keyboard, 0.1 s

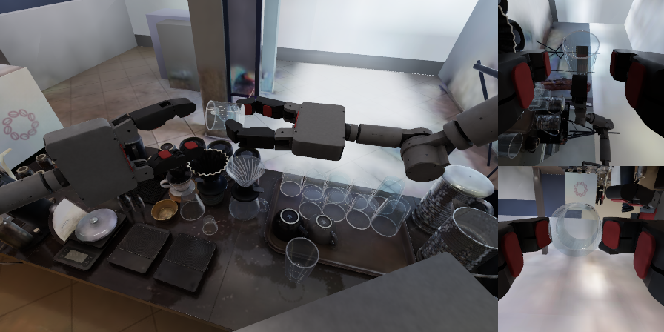R -42 341 565, -96 4 27, -27 4 -96, 54. L -147 343 521, 79 -1 62, 0 -100 -1, 106. Base. Head -18 42. Camera 702, 0 67 74, 100 0 0

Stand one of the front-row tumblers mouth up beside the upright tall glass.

R> a2 r2 s1 j1 x11 B 0 0 0.1
